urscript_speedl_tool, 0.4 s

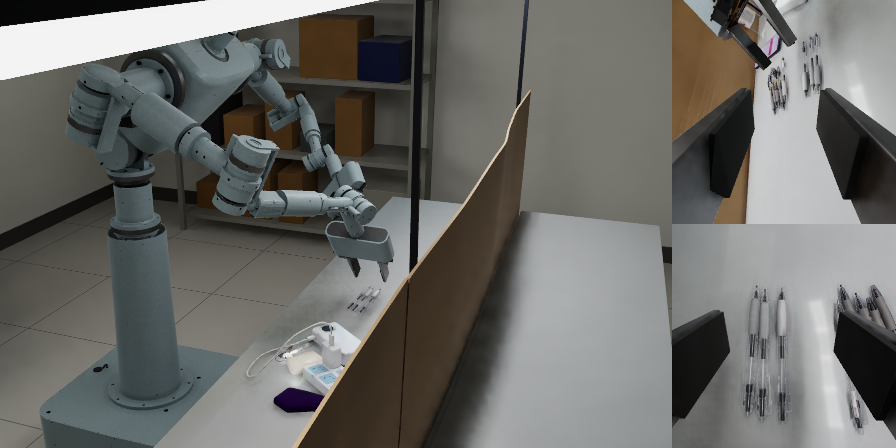R 90 783 1784, 23 83 51, 91 -1 -40, 70. L 53 721 1990, 24 43 -87, -56 79 24, 41. Camera 867, 0 34 94, 100 0 0

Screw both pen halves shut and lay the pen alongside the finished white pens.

halt
